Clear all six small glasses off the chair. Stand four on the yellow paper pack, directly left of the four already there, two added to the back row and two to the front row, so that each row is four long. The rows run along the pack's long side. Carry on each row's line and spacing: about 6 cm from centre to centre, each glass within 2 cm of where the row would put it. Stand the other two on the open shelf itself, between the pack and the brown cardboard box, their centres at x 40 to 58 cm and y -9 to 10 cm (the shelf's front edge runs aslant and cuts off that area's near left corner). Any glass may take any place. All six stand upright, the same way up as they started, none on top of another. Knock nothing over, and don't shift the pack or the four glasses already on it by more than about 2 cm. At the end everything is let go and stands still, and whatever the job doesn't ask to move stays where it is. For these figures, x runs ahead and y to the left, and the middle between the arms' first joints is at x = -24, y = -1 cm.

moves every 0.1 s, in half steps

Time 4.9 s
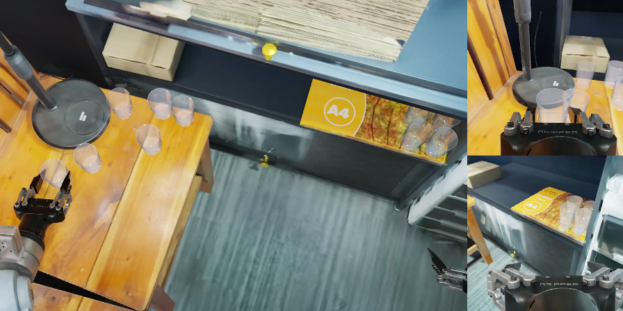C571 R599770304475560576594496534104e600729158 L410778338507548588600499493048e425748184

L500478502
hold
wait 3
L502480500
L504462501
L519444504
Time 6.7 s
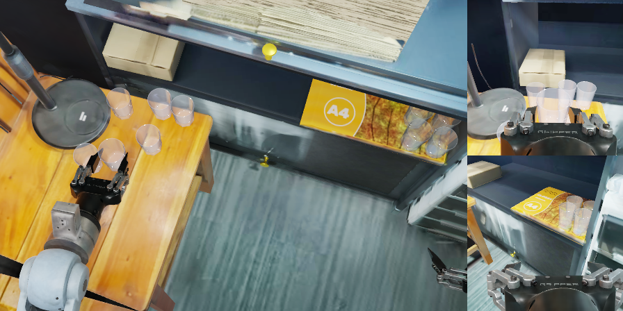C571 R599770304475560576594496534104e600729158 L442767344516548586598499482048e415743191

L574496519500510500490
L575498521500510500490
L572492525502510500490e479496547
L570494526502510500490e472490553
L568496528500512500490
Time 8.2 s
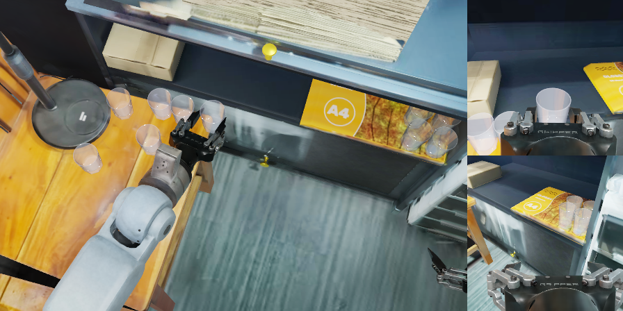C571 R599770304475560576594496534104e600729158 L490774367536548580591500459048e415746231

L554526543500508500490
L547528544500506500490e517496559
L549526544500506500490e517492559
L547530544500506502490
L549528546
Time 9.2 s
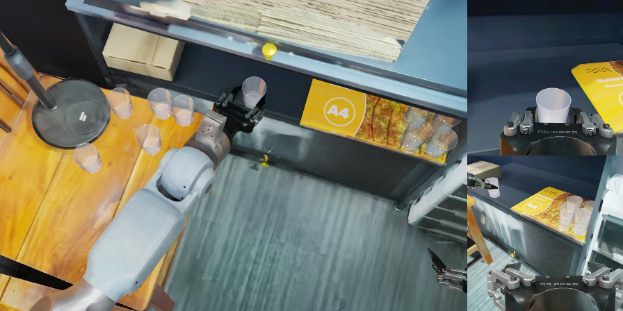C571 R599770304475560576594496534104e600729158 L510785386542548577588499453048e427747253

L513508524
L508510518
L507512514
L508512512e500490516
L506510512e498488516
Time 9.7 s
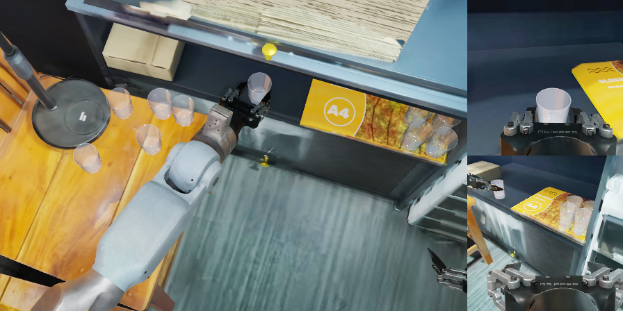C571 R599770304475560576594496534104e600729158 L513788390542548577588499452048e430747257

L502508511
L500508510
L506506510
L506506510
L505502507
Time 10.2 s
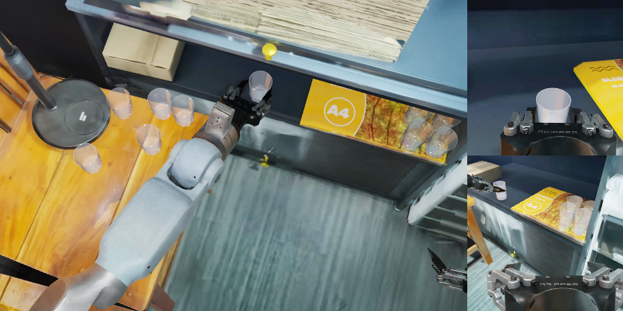C571 R599770304475560576594496534104e600729158 L513790392542548577588499453048e432746259

hold
hold
hold
hold
L500500500500500500518
L500500500500500500518
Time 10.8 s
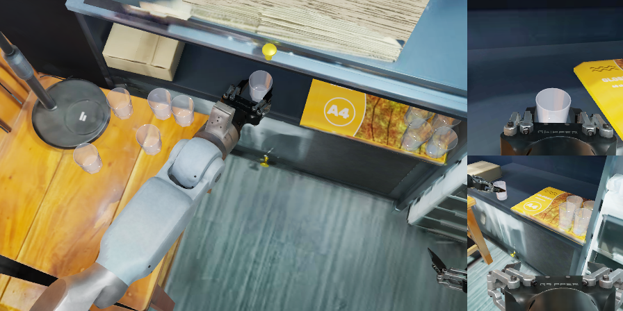C571 R599770304475560576594496534104e600729158 L513790392542548577588499453055e432746259

L498500498500500500515
L497498495500500500505
L490490481
L482484471
L474476459
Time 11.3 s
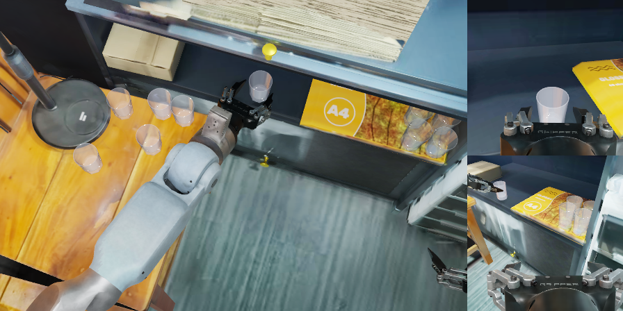C571 R599770304475560576594496534104e600729158 L512788389542548577588500452065e429746257

L474468453
L468464454500488500500
L466462459500476498500e478506460
L473466467500470498500e497512469
L470474477500466500500
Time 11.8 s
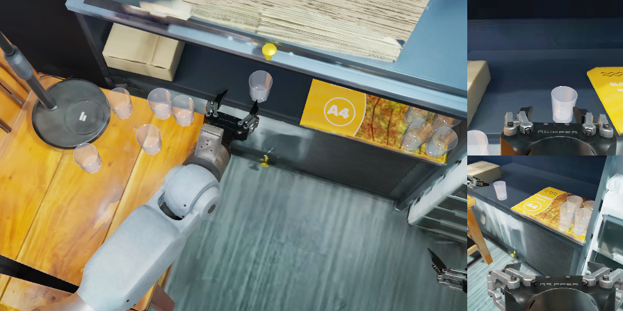C571 R599770304475560576594496534104e600729158 L502780380526548584595501470065e424748248

L477478483500466498505
L477480484500466498505
L473486484498464498505e536522496
L475486484498464498500e536518502
L476488486500466500500
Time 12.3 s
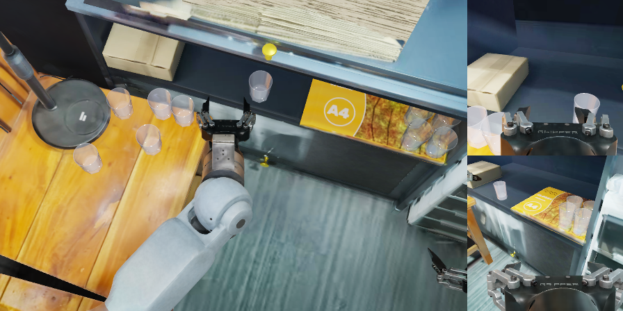C571 R599770304475560576594496534104e600729158 L494775377498547588600500503071e434754246

L477492484500466498500
L471502485500464498500
L467506484498462500500e549512511
L467512484498462500500e546510515
L468510487500464500500
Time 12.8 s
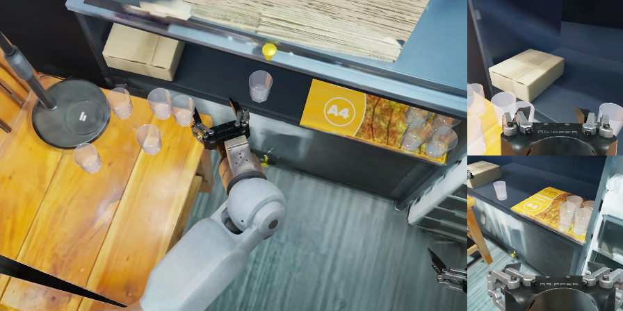C571 R599770304475560576594496534104e600729158 L486774373469547583593499536071e447759247

L467516484498466500506
L464520486498470500506
L470516489498478500500
L476516490498486502500
L479512491500490502500e517508488
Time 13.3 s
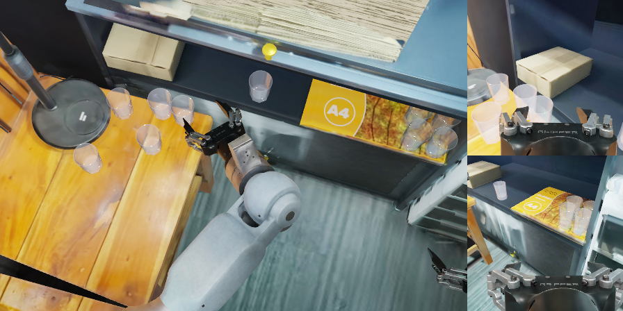C571 R599770304475560576594496534104e600729158 L480777371454547575585499553076e456760248

L481512492498492500500e516508485
L486512491
L485508493498496500500
L485508493500496500500
L485508494500494500500
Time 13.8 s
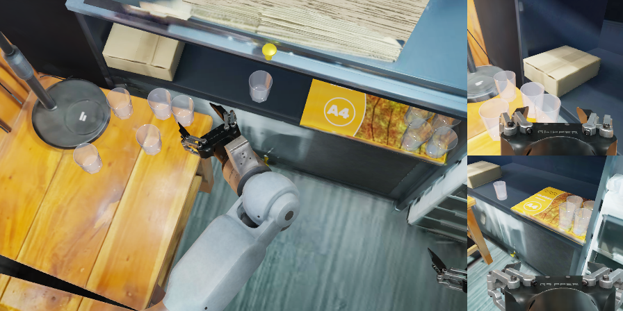C571 R599770304475560576594496534104e600729158 L477778369450547573582499557076e458761246

L485510493
L489508495e510506490
L495504497e510504490
L497504497
L498504498
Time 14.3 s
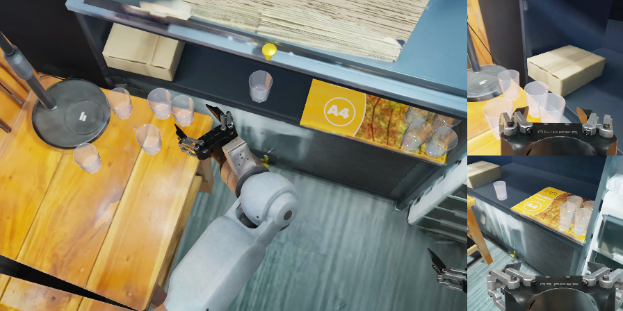C571 R599770304475560576594496534104e600729158 L475779369449547572582499558076e459762245

L498504498
L498502498
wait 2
L494514507
L488526516
L481538522
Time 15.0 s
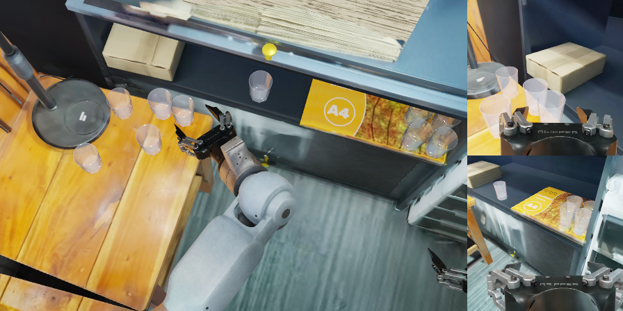C571 R599770304475560576594496534104e600729158 L475782371450548572582499558076e458762245

L475540527
L476534525
L478524524
L483516523500498502483
L483510519500498500483
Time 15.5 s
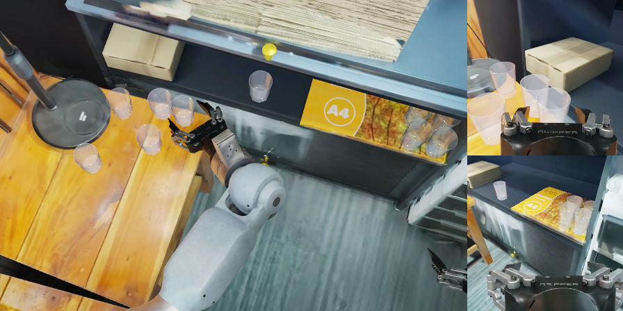C571 R599770304475560576594496534104e600729158 L470789376449547572581500558068e457761248

L491504510500500500460
L495500505500500500467
L498500502500500500478
L498500502500500500482
L498500502500500500482
L498500502500500500482
L498482502
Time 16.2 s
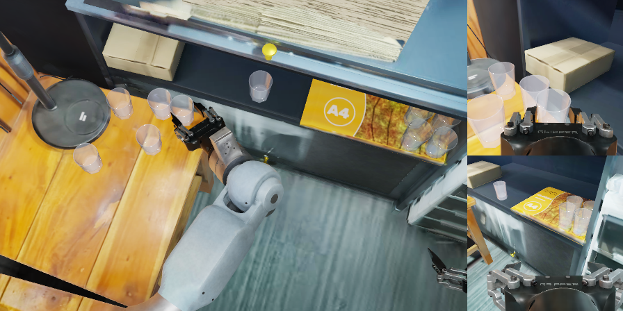C571 R599770304475560576594496534104e600729158 L469789377449548572581500558048e457760249

L498466502
L500436502
L502420502
L501442504
L503476503
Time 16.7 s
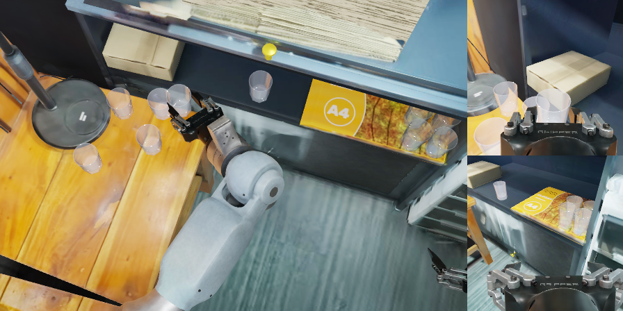C571 R599770304475560576594496534104e600729158 L469777377449547572581499558048e457759251

hold
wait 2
L513486507
L523472516
L530466523502516500490
L528470523502532500490
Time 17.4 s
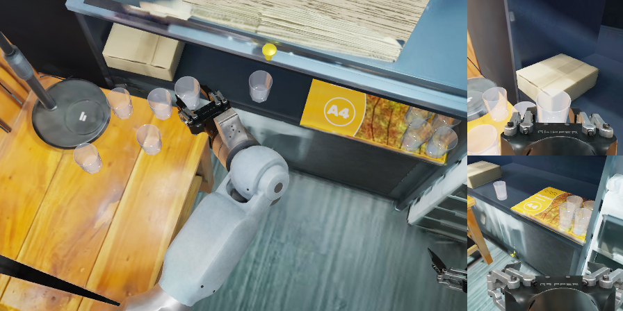C571 R599770304475560576594496534104e600729158 L474773381455548575586499552048e456758253

L519480515500536502490
L522484513500538500490
L522494513502540500490e402470496
L514500511502538500490e396462497
L514502511502538502490
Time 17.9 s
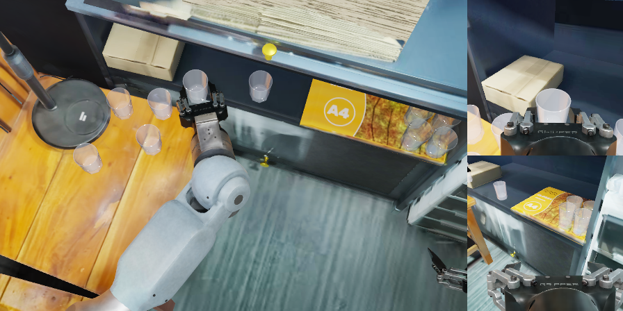C571 R599770304475560576594496534104e600729158 L479772384484548586598499519048e435753250

L516504512502540502490
L512510509502540502490
L508512508500538500490
L508514510500536500490e431446505
L506516512502536502490e436444510
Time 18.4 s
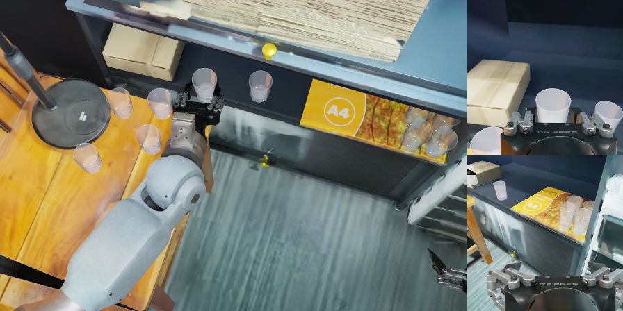C571 R599770304475560576594496534104e600729158 L483775386513548587599498487048e419743249

L506518512501538504490
L506520512500538502490
L506524520500534502490
L506528526502532502490
L511532533500518502490
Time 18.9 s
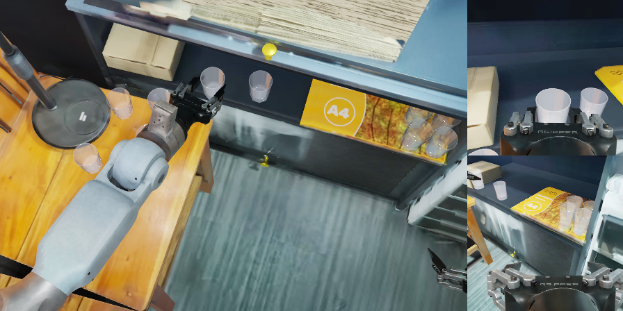C571 R599770304475560576594496534104e600729158 L488780389541547578589499454048e411733253

L508532537
L520524531
L512514521
L504514517
L505514515
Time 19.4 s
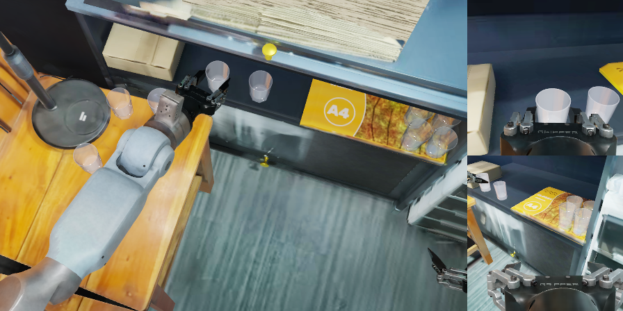C571 R599770304475560576594496534104e600729158 L490786396542548577588499453048e417735259

L506516512
L504512509
L504510509
L504508509
L505508507
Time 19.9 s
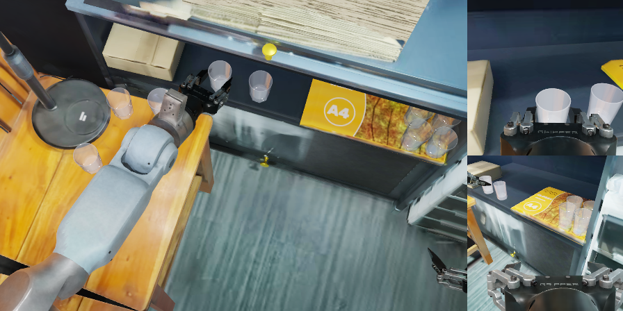C571 R599770304475560576594496534104e600729158 L492789398542548577588499453048e419735261

L503508507
L503506505
L501502504
hold
hold
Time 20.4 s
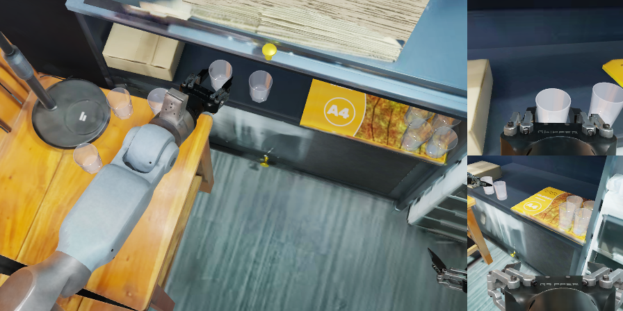C571 R599770304475560576594496534104e600729158 L492790398542548577588499453048e420736262

hold
hold
L502500500502500500518
L502500500502500500518
L498502498500500500516
L497502493500500500505
